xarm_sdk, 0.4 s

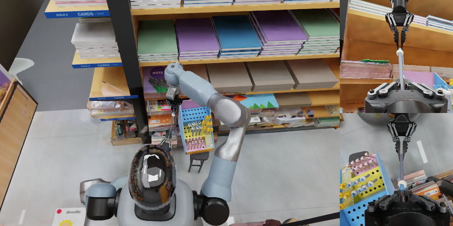R 535 -53 289, -4 -1 -100, 24 97 -2, 9. L 461 -35 193, 93 -23 28, -25 -97 1, 9. Camera -141 -49 1286, 55 2 -83, 4 -100 0
right.set_servo_cartesian([535.2, -52.9, 289.1, -178.8, -1.9, 166.3])
right.set_gripper_position(71)
left.set_servo_cartesian([460.5, -35.0, 192.7, 1.4, -73.8, 164.5])
left.set_gripper_position(73)

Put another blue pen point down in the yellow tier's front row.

right.set_servo_cartesian([532.6, -52.8, 287.5, -179.1, -0.3, 167.6])
right.set_gripper_position(0)
left.set_servo_cartesian([460.6, -35.8, 192.3, 0.6, -73.8, 165.2])
left.set_gripper_position(259)
